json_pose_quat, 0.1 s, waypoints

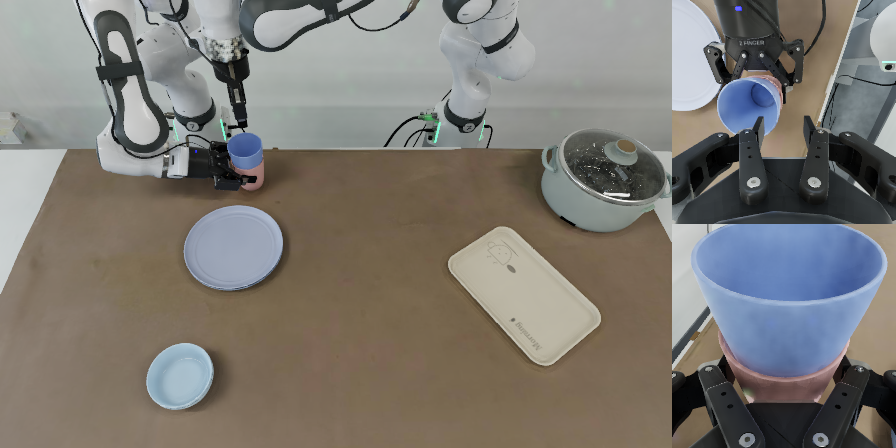R 281 -208 60, -22 89 -39, 97 23 0, 75. L 235 -220 187, 7 2 -100, -97 -22 -7, 45. Camera 1036 -37 902, -57 4 -82, 3 100 3
{"right": {"position": [0.281, -0.208, 0.060], "rotation": [0.434, -0.516, -0.655, -0.341], "gripper": 0.075}, "left": {"position": [0.235, -0.220, 0.187], "rotation": [0.029, -0.780, 0.624, -0.021], "gripper": 0.045}}

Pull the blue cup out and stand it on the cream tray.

{"right": {"gripper": 0.035}, "left": {"position": [0.238, -0.224, 0.189], "rotation": [0.031, -0.785, 0.618, -0.025], "gripper": 0.046}}
